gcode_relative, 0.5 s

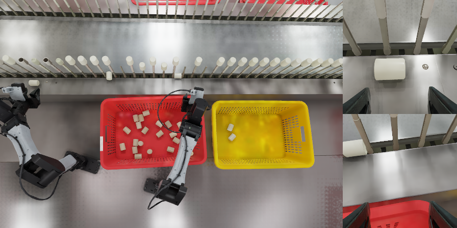R 496 -217 111, 76 17 -63, 21 -98 -1, 56. L 272 527 91, 82 26 -52, 31 -95 2, 56. Camera 202 -146 1081, 18 0 -98, 32 -95 6

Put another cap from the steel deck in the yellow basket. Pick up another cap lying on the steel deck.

T1 G91 G1 X22.3 Y42.2 Z-9.2 A-0.1 B-2.8 C4.2 S56.4
T2 G91 G1 X0.0 Y0.0 Z0.0 A0.0 B0.0 C0.0 S56.4
